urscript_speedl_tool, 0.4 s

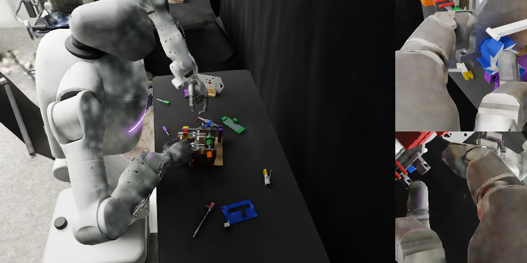R -57 913 802, 7 60 80, -100 4 6, 28, tips -46 -76 197, -43 -112 197, -24 -78 97, -5 -82 91, 16 -87 80. L -4 912 989, -20 59 -78, 71 64 29, 32, tips -46 74 197, -45 116 197, -25 77 99, -5 79 94, 14 83 85. Camera 1058, 0 73 69, 100 0 0

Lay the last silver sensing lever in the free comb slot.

speedl(in_tool([0.000, 0.000, 0.000, 0.00, 0.00, 0.00]), a=5) # right
rq_move(170) # right
set_thumb([0.000, 0.000, 0.000]) # right
set_index([0.000, 0.000, 0.000]) # right
set_middle([0.000, 0.000, 0.000]) # right
set_ring([0.000, 0.000, 0.000]) # right
set_little([0.000, 0.000, 0.000]) # right
speedl(in_tool([0.040, 0.034, -0.006, -0.25, -0.10, -0.01]), a=5) # left
rq_move(170) # left
set_thumb([0.000, 0.000, 0.000]) # left
set_index([0.000, 0.000, 0.000]) # left
set_middle([0.000, 0.000, 0.000]) # left
set_ring([0.000, 0.000, 0.000]) # left
set_little([0.000, 0.000, 0.000]) # left
